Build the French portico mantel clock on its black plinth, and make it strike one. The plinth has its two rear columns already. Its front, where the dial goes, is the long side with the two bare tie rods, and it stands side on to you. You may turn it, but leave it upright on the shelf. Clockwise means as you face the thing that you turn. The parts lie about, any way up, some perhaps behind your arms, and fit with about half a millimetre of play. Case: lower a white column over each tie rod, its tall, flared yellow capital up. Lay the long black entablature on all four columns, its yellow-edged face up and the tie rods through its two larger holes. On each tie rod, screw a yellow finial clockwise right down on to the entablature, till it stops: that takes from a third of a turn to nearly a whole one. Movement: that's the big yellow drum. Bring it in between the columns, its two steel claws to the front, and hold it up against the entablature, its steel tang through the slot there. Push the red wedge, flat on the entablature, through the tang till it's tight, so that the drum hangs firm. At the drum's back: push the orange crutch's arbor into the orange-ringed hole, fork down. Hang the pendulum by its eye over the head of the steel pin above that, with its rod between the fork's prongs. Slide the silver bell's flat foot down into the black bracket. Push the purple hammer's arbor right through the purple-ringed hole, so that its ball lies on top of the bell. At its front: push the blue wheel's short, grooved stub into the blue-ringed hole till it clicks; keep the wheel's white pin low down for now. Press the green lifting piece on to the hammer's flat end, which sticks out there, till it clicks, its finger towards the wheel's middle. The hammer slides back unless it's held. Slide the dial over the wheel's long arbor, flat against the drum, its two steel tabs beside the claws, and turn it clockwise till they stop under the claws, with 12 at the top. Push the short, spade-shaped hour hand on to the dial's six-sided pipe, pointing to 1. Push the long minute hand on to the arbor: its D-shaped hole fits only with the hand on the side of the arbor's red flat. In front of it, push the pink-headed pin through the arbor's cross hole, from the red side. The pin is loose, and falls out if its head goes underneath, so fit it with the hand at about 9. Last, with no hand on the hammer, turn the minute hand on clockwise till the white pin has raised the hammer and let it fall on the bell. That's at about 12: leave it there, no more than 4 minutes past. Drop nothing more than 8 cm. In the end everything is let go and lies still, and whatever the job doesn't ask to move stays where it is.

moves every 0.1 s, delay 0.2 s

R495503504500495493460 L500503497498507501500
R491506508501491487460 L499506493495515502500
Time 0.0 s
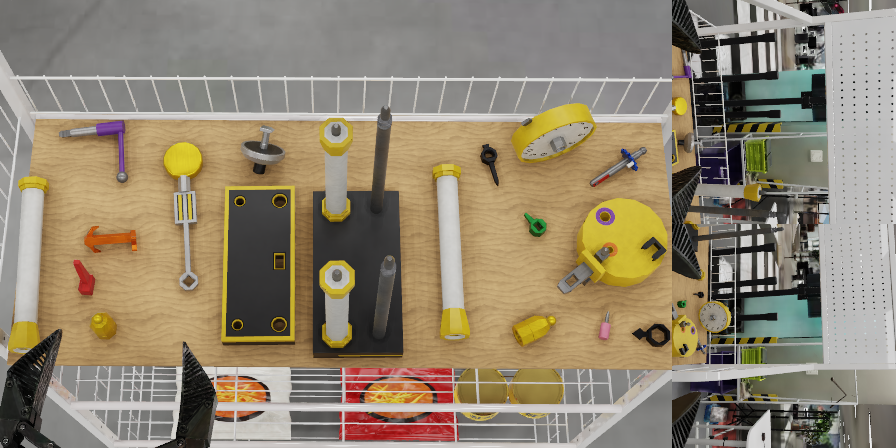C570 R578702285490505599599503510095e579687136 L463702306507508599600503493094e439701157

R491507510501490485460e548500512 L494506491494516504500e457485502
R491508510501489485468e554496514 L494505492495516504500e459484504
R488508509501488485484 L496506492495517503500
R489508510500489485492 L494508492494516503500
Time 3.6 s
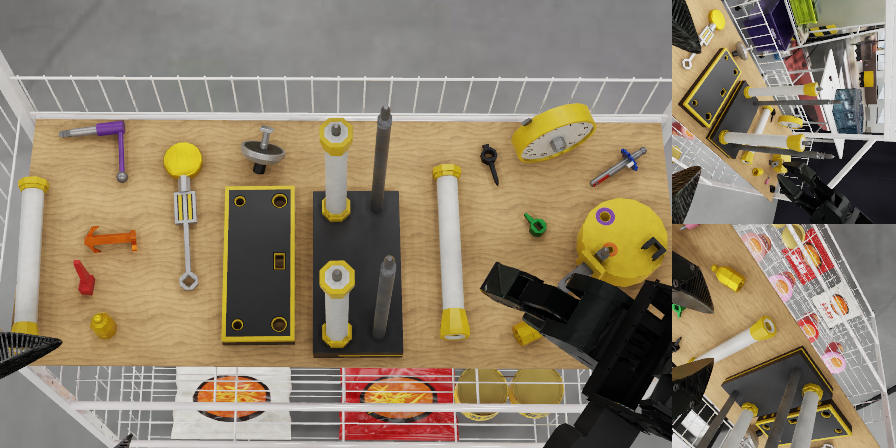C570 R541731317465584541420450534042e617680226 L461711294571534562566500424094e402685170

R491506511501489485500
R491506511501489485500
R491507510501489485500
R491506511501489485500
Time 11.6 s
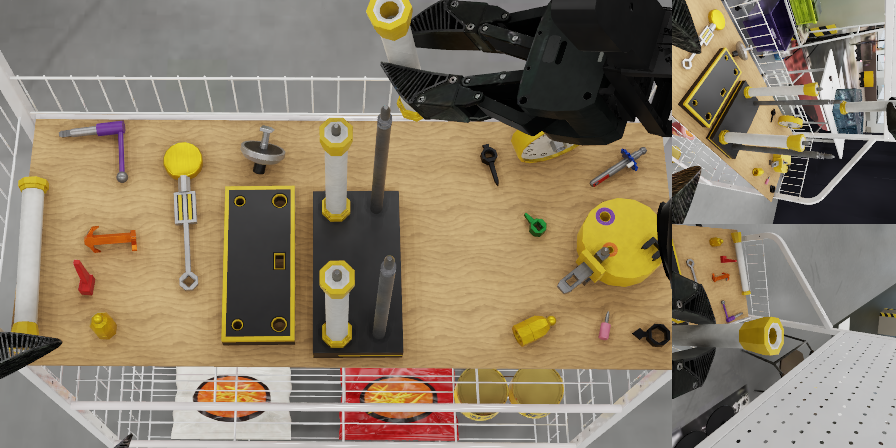C570 R512669345420548536533485593018e584674251 L461711294571534562566500424094e402685170

R498491503497507507490
R497500500500502504490
R499508501499502502490
R498506500e506502497
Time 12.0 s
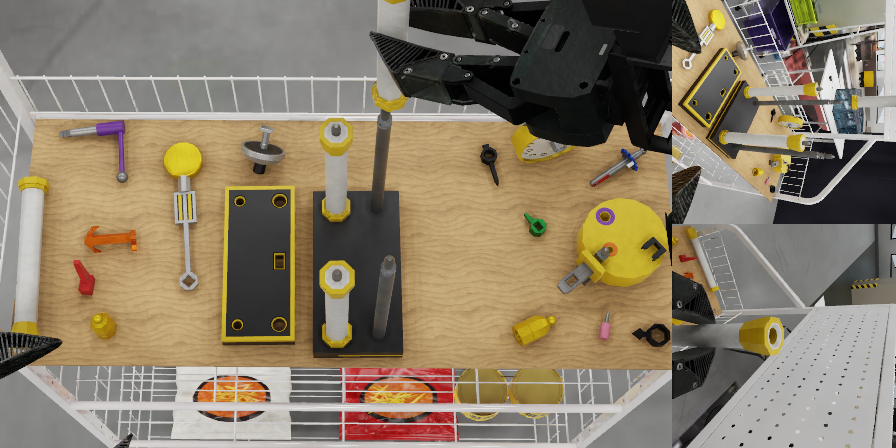C570 R510664346419540543546498589018e581675251 L461711294571534562566500424094e402685170

R499505500499501501490e509500498
R502503501
hold
hold
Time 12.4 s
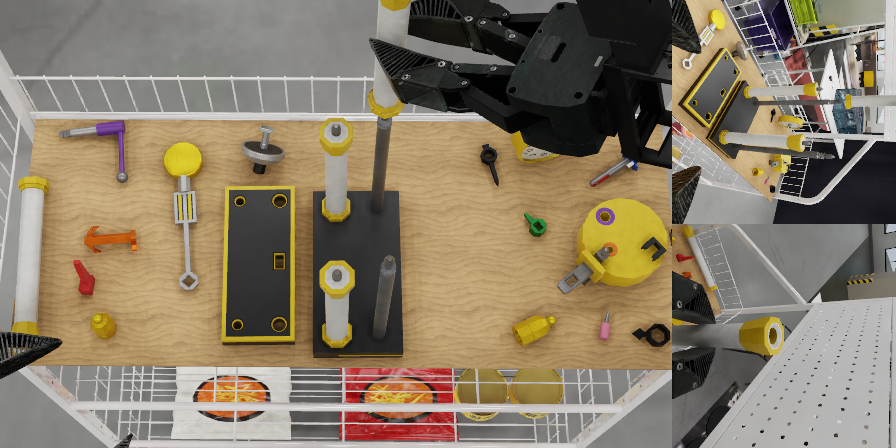C570 R510666346419539544548500588018e582676250 L461711294571534562566500424094e402685170

hold
R500501500501500500508
R500502500
R500506499
R501507500
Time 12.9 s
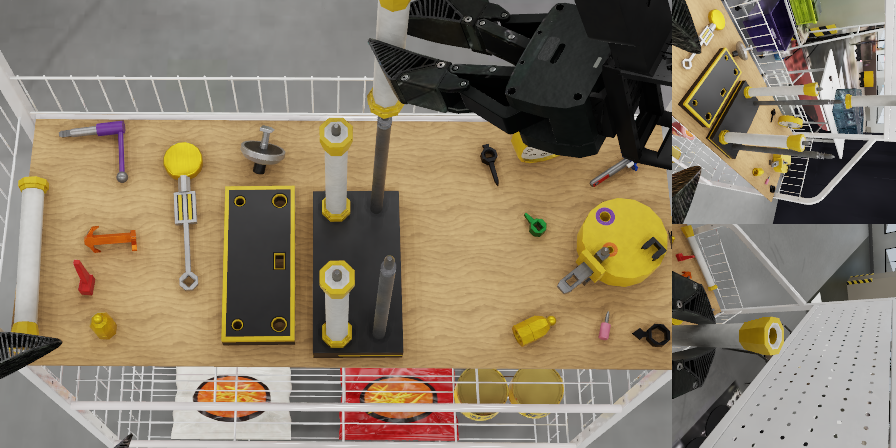C570 R510666346419539544548499588018e583676249 L461711294571534562566500424094e402685170

R501508500e510500497
R501508501e512499497
R502509501
R500505500
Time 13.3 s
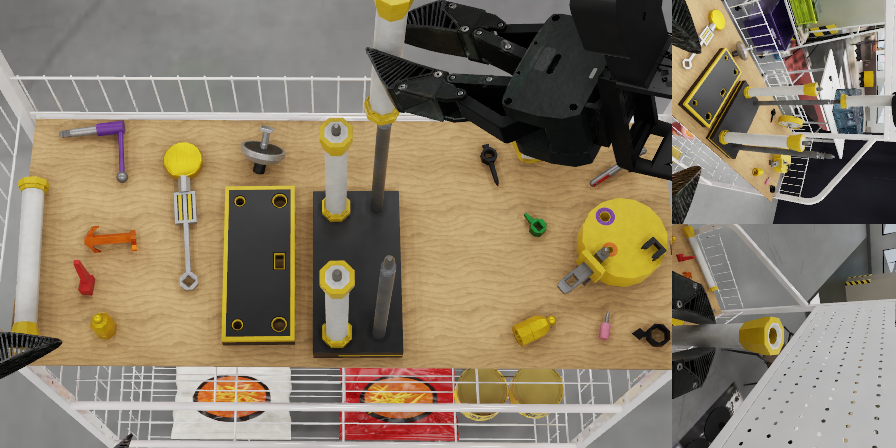C570 R510669346419538544548499588018e584677248 L461711294571534562566500424094e402685170

R500506500
R500508500
R500510500e508501497
R501510500e509500497
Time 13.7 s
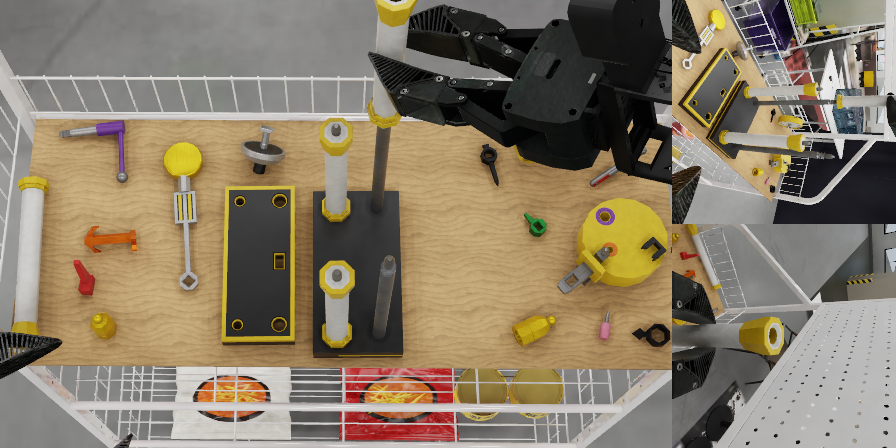C570 R510671346419538544548499588018e586678248 L461711294571534562566500424094e402685170

R502509501
R499506500
R500507500
R500508500
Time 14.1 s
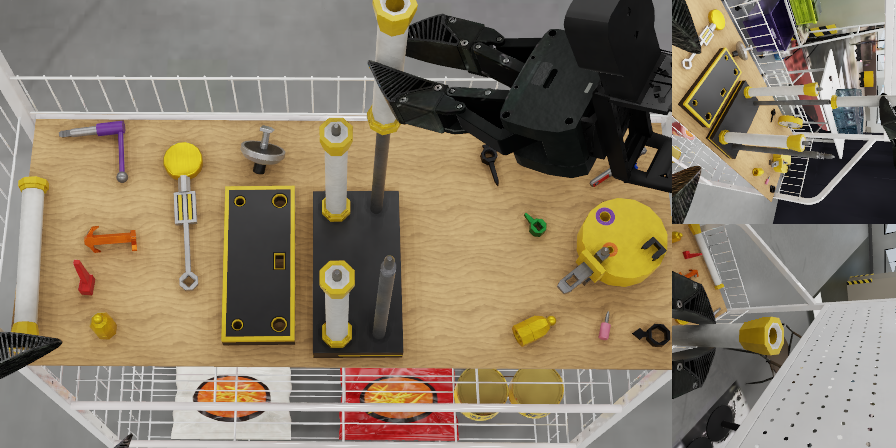C570 R510674346419538544548499588018e588678247 L461711294571534562566500424094e402685170

R500510500
R500510500e508500497
R501509500e509499498
R501507500
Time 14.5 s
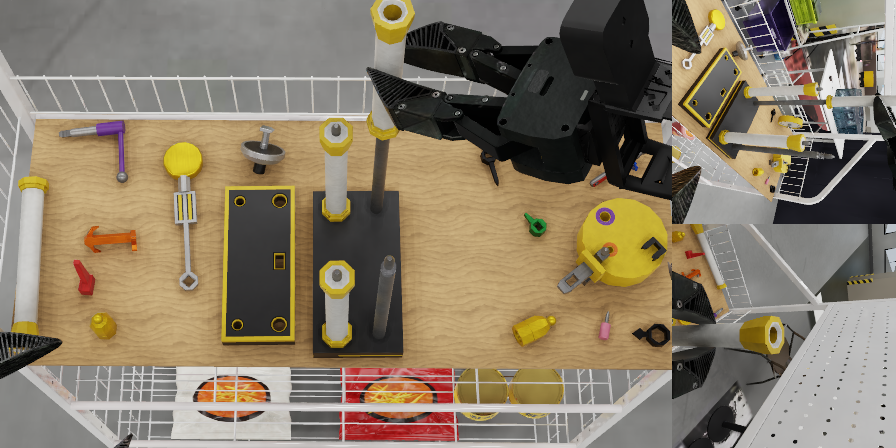C570 R510676346419538544548499588018e588679246 L461711294571534562566500424094e402685170

R500507501
R500508501
R501509500
R501509500
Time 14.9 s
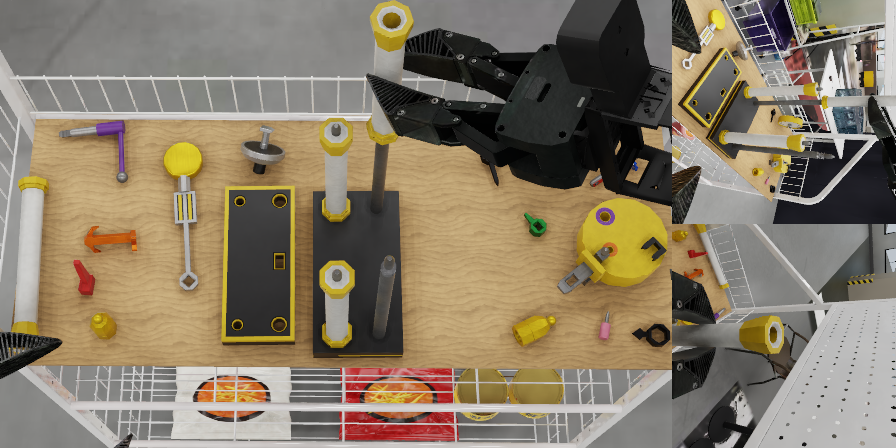C570 R510679346419538544548499588018e590679245 L461711294571534562566500424094e402685170

R501510500
R501509501
R501512500e506499498
R500500500500500500500
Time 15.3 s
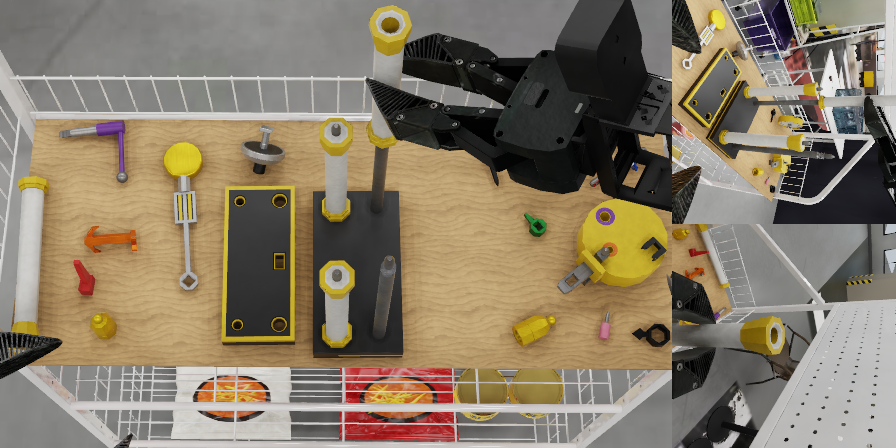C570 R510680346419537545547498588018e590680244 L461711294571534562566500424094e402685170

hold
hold
hold
hold
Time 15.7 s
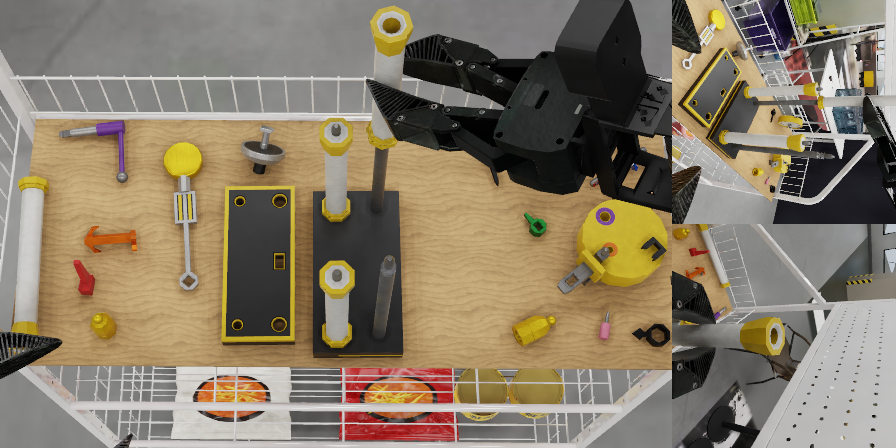C570 R510681346419538545548499588018e592679244 L461711294571534562566500424094e402685170

R501498500
R501497501499501500500
R501499501
hold
R500501500
R500503500
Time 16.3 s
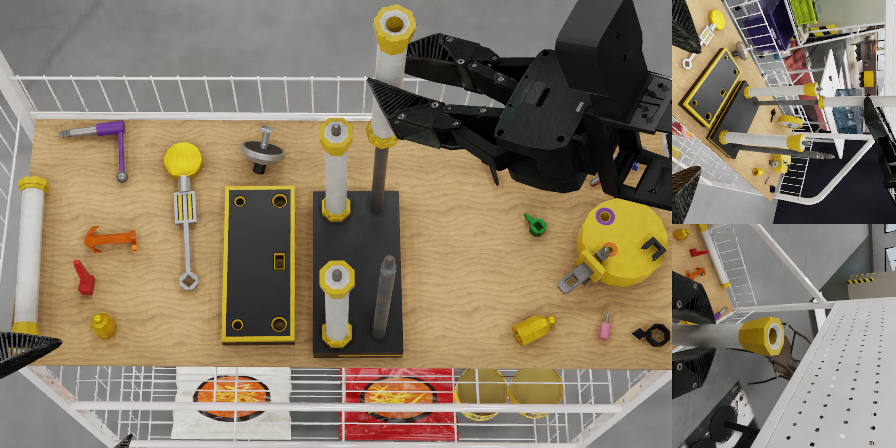C570 R510680346419538545548499588018e592679245 L461711294571534562566500424094e402685170

R500506500
R500508500
R501510500e505500498
R501510500e505500498
